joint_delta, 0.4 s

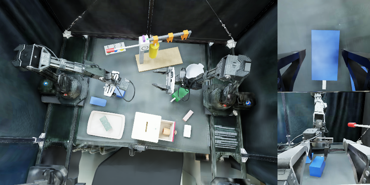R joints -14 15 58 -12 -95 2, 49 -41 218, -1 94 34, 100 0 1, 64. L joints 5 -10 47 -7 36 22, 12 172 73, -6 -27 -96, -97 22 0, 64. Camera -275 21 1054, 27 2 -96, 7 -100 0

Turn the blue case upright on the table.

R500507505498499496501 L500499509498500506501
